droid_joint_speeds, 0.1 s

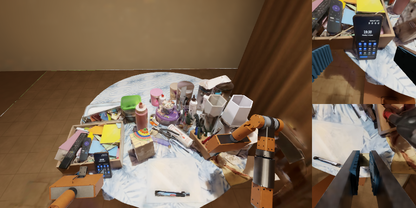R joints 121 -89 -80 -97 12 122 -14, 428 -274 182, 12 23 -97, 21 -96 -20, 12. L joints -66 -72 146 -136 48 81 -54, 340 301 170, 71 4 -70, 5 -100 0, 88. Torso joints 294. Base. Camera 59 0 852, 73 1 -68, 0 -100 -1

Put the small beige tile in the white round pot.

[0.00, 0.00, 0.15, 0.00, -0.12, -0.17, -0.17, 1.00, 0.00, 0.00, 0.00, 0.00, 0.00, 0.00, 0.00, 0.00, 0.000, 0.000, 0.000, 0.00]
